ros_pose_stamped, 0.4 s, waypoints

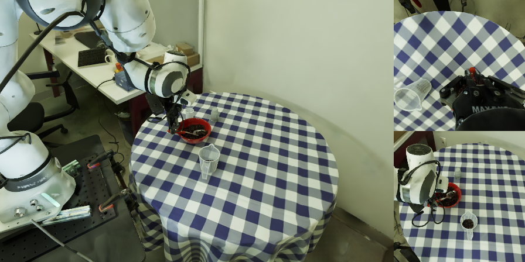R 472 79 76, -15 2 -99, 15 99 0, 18. Camera 194 -562 672, 41 64 -65, 84 -54 0
pose: {position: {x: 0.4723, y: 0.0789, z: 0.0757}, orientation: {x: -0.076, y: -0.994, z: -0.004, w: 0.073}}
gripper: {position: 0.0175}

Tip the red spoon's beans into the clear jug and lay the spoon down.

pose: {position: {x: 0.4703, y: 0.0791, z: 0.0898}, orientation: {x: -0.074, y: -0.994, z: -0.007, w: 0.075}}
gripper: {position: 0.0000}
